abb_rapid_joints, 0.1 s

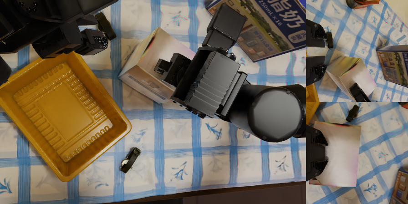R joints -97 -31 108 -122 -164 -32 -80, 409 -56 204, 23 -11 -97, -46 -89 -1, 0. L joints -78 58 -68 -115 65 60 -25, 475 112 273, 24 -57 -79, -92 -39 0, 17. Camera 300 191 852, 6 -31 -95, -2 -95 31
T_ROB_R: MoveAbsJ [-97.1,-31.5,107.5,-122.4,-163.7,-31.7,-80.3], vmax, fine, tool0;
T_ROB_R: g_MoveTo 0.0;
T_ROB_L: MoveAbsJ [-77.7,58.4,-67.6,-115.1,65.1,60.5,-25.1], vmax, fine, tool0;
T_ROB_L: g_MoveTo 17.0;

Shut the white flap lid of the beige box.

T_ROB_R: MoveAbsJ [-97.1,-31.4,107.6,-122.4,-163.7,-31.7,-80.3], vmax, fine, tool0;
T_ROB_L: g_MoveTo 18.4;
